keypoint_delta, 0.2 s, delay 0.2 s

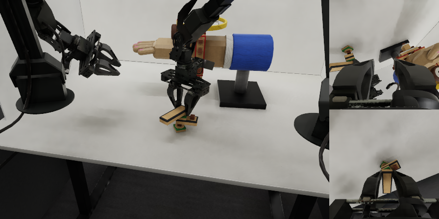R 54 397 666, 1 100 0, 72 -1 -69, 31. L -149 299 741, 70 64 31, 0 -44 90, 29. Camera 476, 0 52 86, 100 0 0

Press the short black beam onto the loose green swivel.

R497500502519500483475501526 L500500500500498504500503496
